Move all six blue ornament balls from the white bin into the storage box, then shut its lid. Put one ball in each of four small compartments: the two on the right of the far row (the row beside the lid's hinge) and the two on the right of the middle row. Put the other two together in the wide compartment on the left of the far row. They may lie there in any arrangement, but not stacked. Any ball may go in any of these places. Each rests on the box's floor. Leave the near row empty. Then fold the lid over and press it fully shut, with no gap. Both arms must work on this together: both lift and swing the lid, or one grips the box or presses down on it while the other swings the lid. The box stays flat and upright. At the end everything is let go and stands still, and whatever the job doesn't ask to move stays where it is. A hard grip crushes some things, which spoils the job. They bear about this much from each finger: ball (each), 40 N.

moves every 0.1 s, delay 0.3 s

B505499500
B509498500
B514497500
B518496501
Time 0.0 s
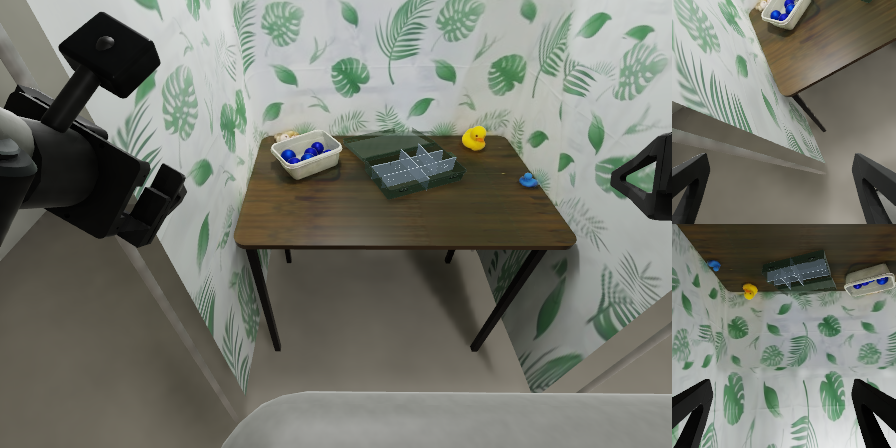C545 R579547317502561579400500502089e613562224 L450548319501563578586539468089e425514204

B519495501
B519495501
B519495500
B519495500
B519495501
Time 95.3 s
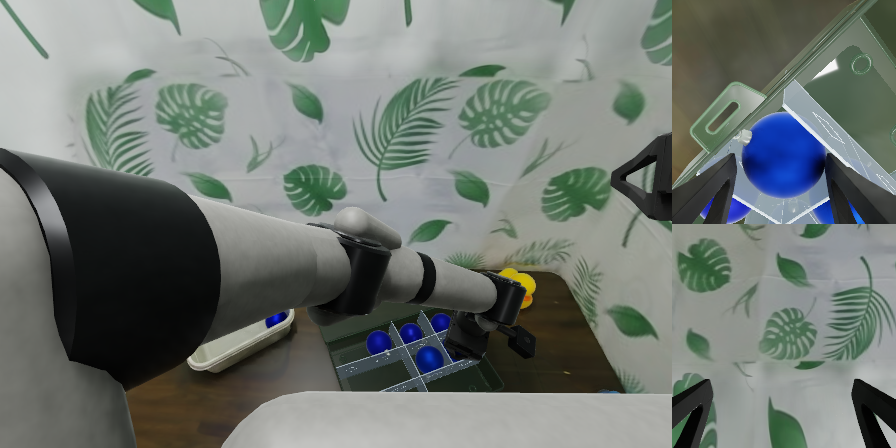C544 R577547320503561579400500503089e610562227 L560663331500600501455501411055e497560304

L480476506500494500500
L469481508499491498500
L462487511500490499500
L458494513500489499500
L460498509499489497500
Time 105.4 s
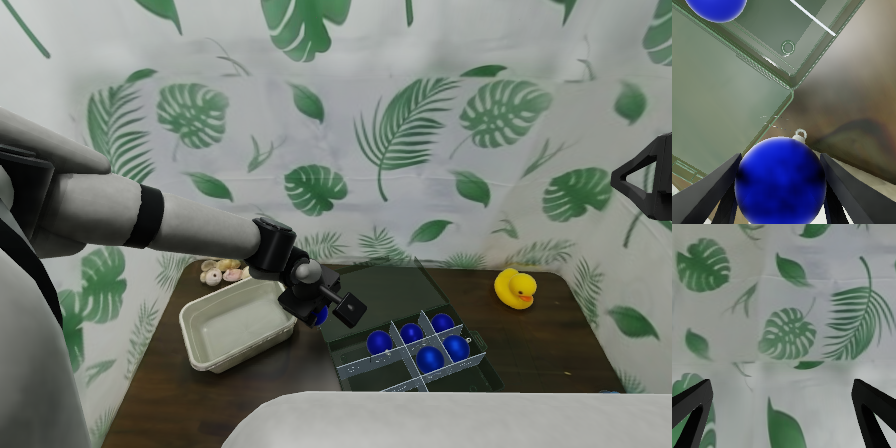C544 R577547320503561579400500503089e610562227 L489645337511599499438506422047e434532299

L522501492501520504500
L519503489500519505500
L517505487500517504500
L510504492500511503500
L506505494499508503500
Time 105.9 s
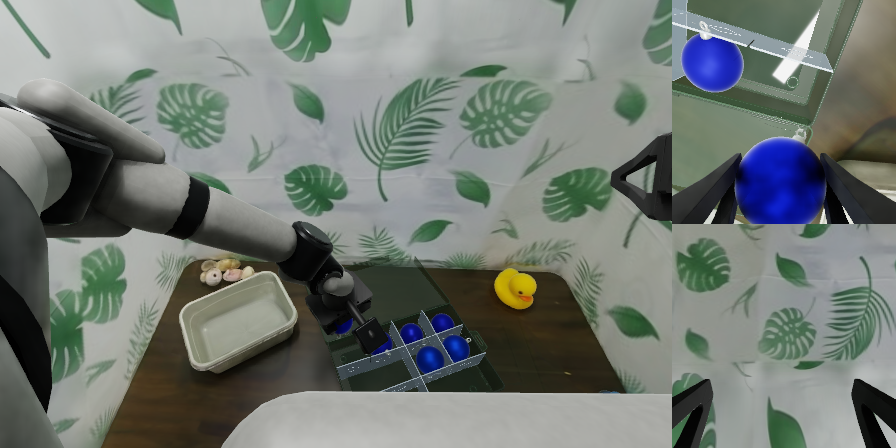C544 R577547320503561579400500503089e610562227 L501645333505600500415505447047e443530304

L504506494499508503500
L506506493499508502500
L504505493498505502500
L500506494498503502500
L499508494498502502500
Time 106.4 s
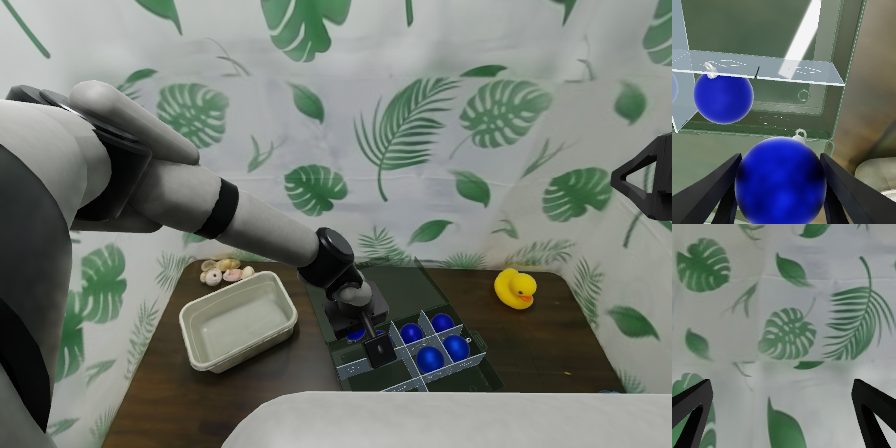C544 R577547320503561579400500503089e610562227 L506647331502600502407503463047e448532307

L499509494498502501500
L500509494498502501500
L499506495
L500503495
L499501495
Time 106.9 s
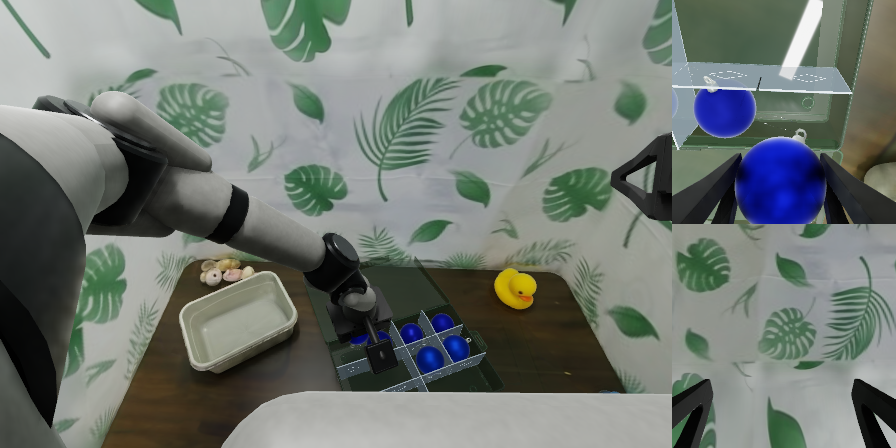C544 R577547320503561579400500503089e610562227 L507650330501600501406502467047e450534308

L499501495
L499501496
L499501496
L499501497
L499500497
L499500498
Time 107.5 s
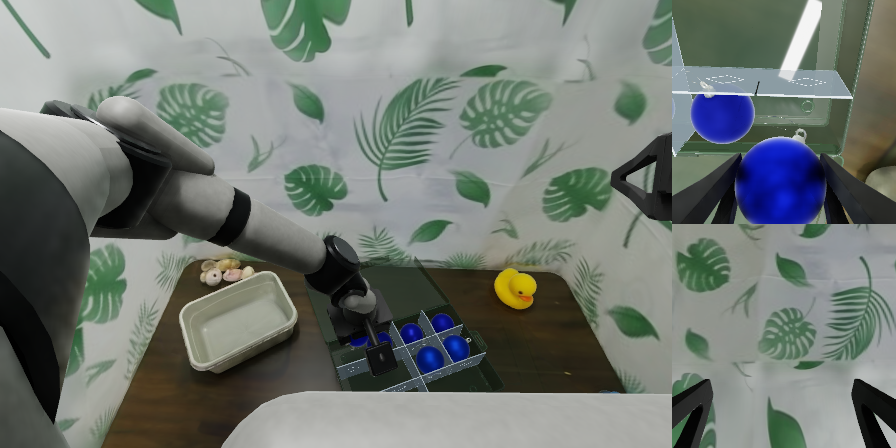C544 R577547320503561579400500503089e610562227 L508651330501600501406501467047e451535308

hold
hold
hold
L497508497
L494515495
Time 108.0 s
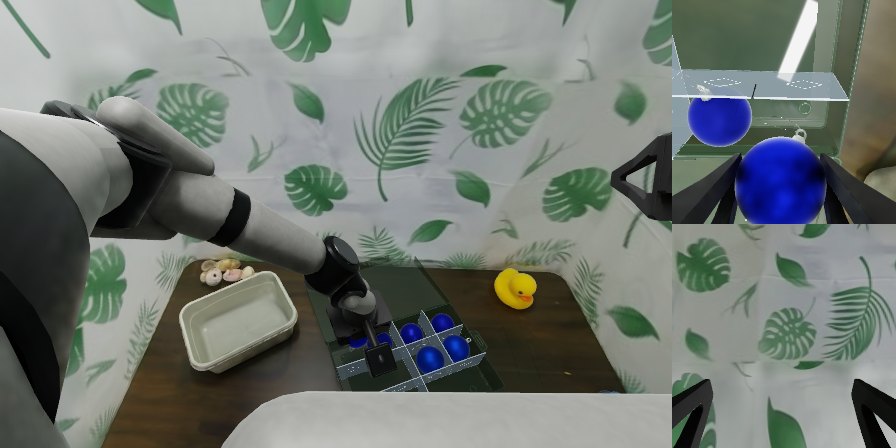C544 R577547320503561579400500503089e610562227 L507651329500600500405501468047e451535308

L493523495500501500500
Re500508508 L497524499
Re500510510 L502523500
L504523499
L503518500
L503513500
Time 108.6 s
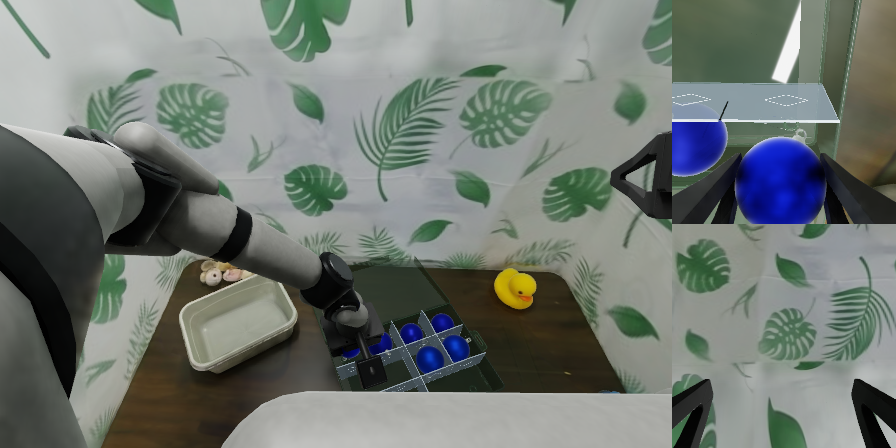C544 R577547320502562579400500503089e610563228 L504660328499600500405499469047e451540308

L503507501501500499514
L502502501501500499506
L502500502
L502500503
L501500503
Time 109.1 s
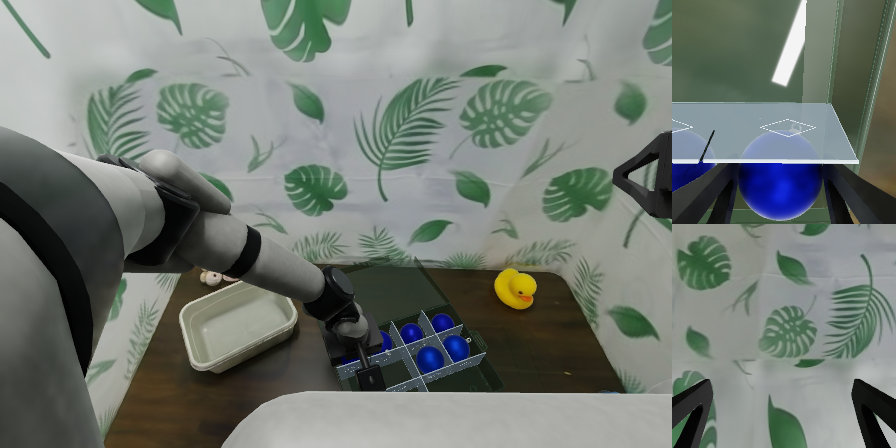C544 R577546320503561579400501503089e610564229 L504666327499600499405499469054e453546308

L502500503
L501500502
L498493502
L496486503
L496477502
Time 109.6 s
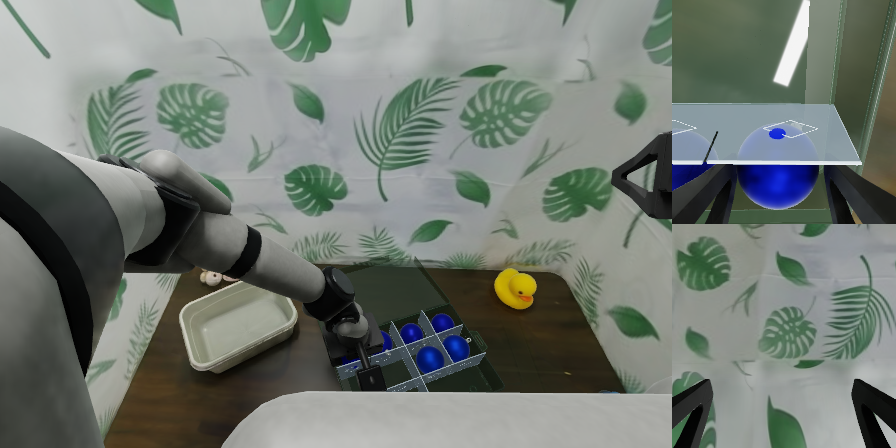C544 R577546320503561579400501503089e610564229 L505666327500600500405499469053e453546308

L496472502
Re500504504 L496473502500492500500
Re500504504 L494477504500485500500
L493484505499481499535
L493489504499480499534
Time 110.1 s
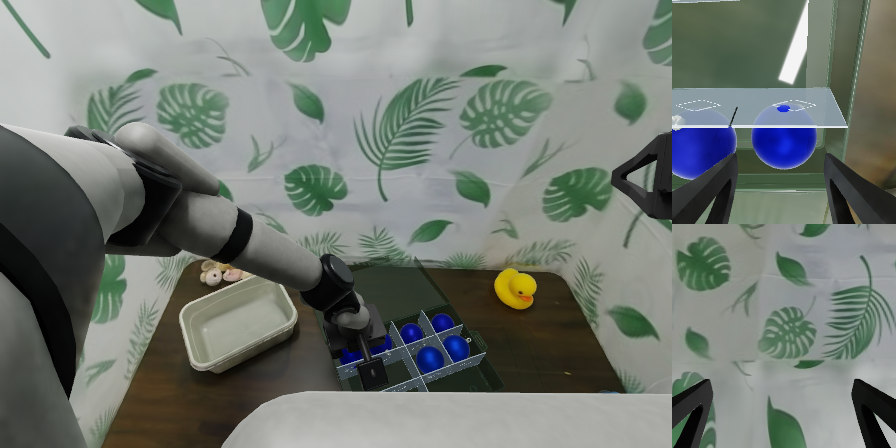C544 R577547320503561579400501503089e610564229 L505657327501600501405502469053e451539308

L493493503499480499521
L495495502498480498500
L497496502498480497500
L497497501498480497500e494501497
L497498501498480497500e495502498
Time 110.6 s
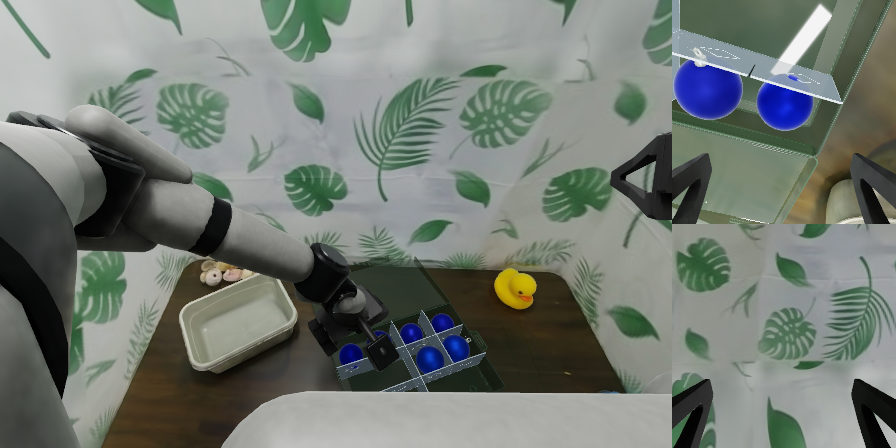C544 R577547320503561579400501503089e610565230 L503651330503600502419504441087e445536306

L497497503499480497500
R500507501498500500460 L498497503499480497500
R501513503497499499460 L497498501498480497500
R502520505496499499460 L497499501497480497500
R502523505495499499474 L496499502497480497500
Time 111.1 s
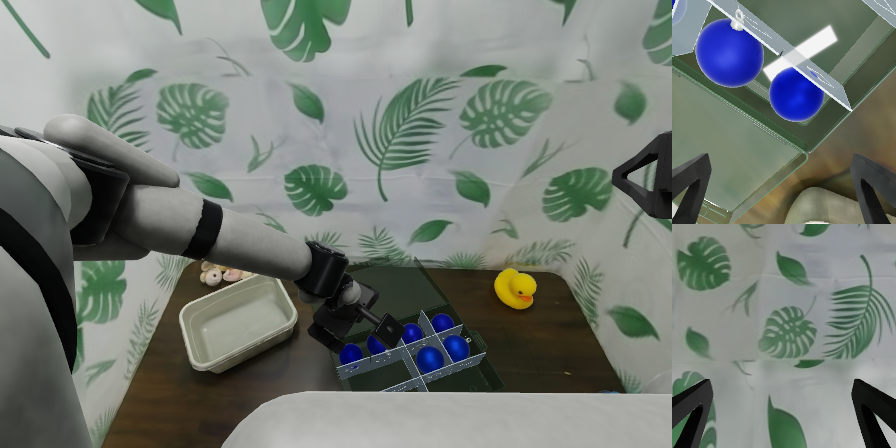C544 R577547320503561579400501503081e610565230 L502649332507600503445506417087e442538304

R502528506493498499489 L496499501497481497500
R502533508492497498500 L496500500497481497500
R502536508492497498500 L497500501497480497500
R501535507492497498500 L497500501497480497500
R502535508492497499500 L497500500496481497500
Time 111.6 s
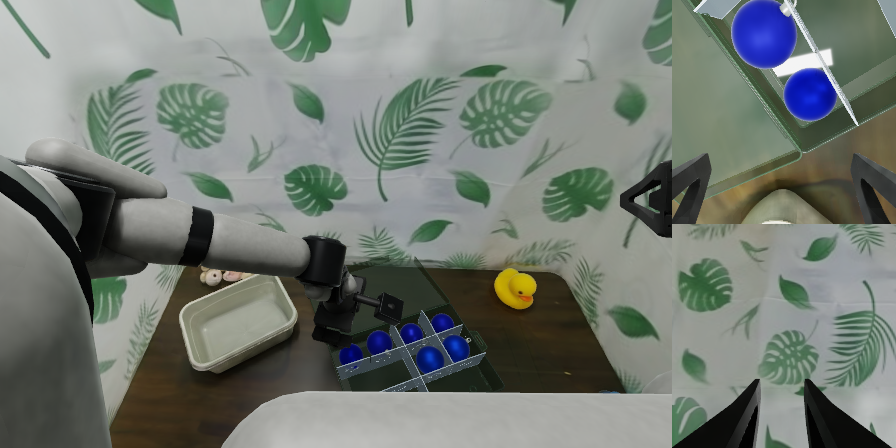C544 R579558323503568573400503501027e610567231 L501648335511599503476506403087e438542302

R502536508492496499500 L496501499496481497500
R501536508492496498500e506493505 L496501500496480497500
R501534508492496498500e507490506 L496501499496481497500
R501536508491497499500 L497501499496481497500
R502536508491498499500 L497501499495481497500
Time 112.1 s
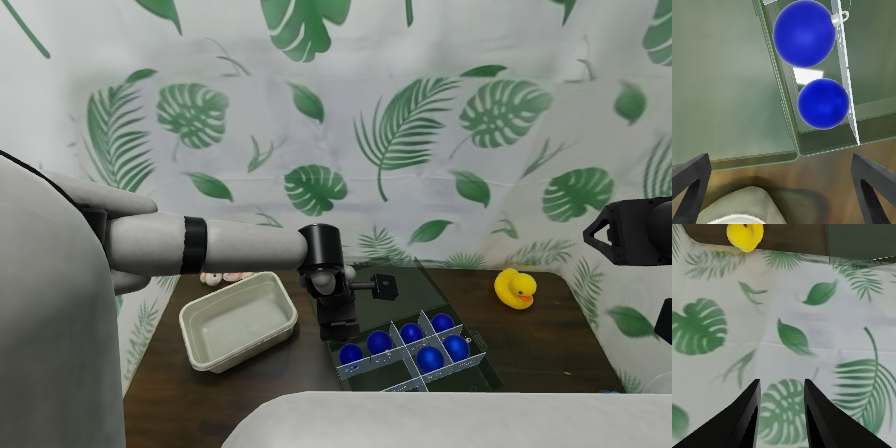C544 R580576327502578563400506496027e611568233 L500647337516599504511502401087e435549300

R503534508492498499500 L497502499495481497500e497513495
R503534508492497499500 L496502499495481497500e497512494
R503534507492497499500 L494502501495481497500
R502534506492497499500 L494502503495481497500
R501534504493497499500 L494504499494481498500
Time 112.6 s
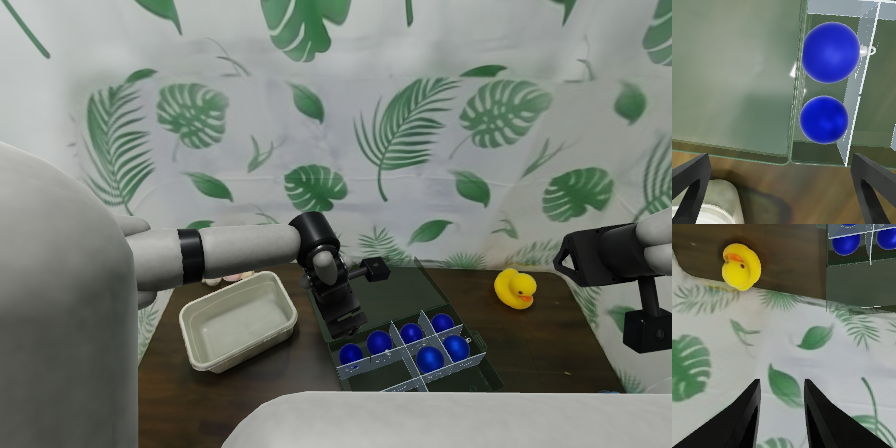C544 R581595330501586550401508488027e615564237 L500646338520598504543495410087e433557298

R501535503493498499500 L495504499494481498500
R501536500492498500500 L496503500495481497500
R500537497492497500500 L496503500495481496500
R499536495492497499500 L497503501494481496500
R498536493492497499500 L490496511496481499500
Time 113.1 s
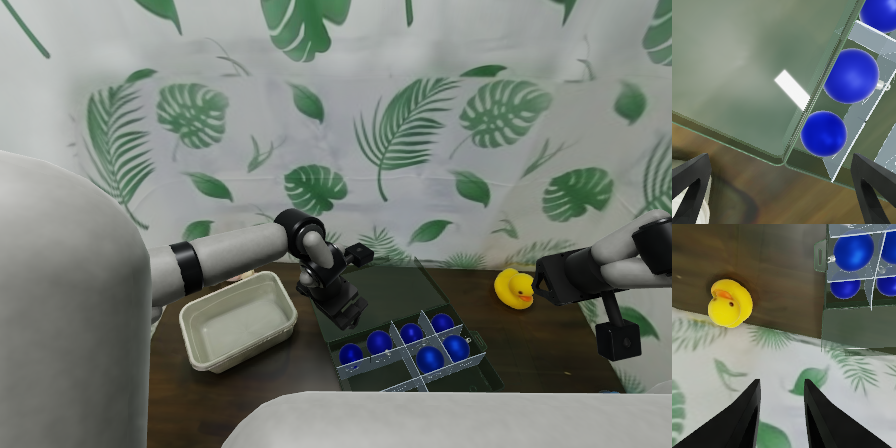C544 R581613332500593538402507482027e618559243 L498646341523597505570487430087e433562295

R498535490493497499500 L495487526500481498500
R498535488493497499500 L503491516499482496500
R496535485492497500500 L500500505496482497500
R496534484493497499500 L497500507495482497500
R496531485494497499500 L499497512496482496500
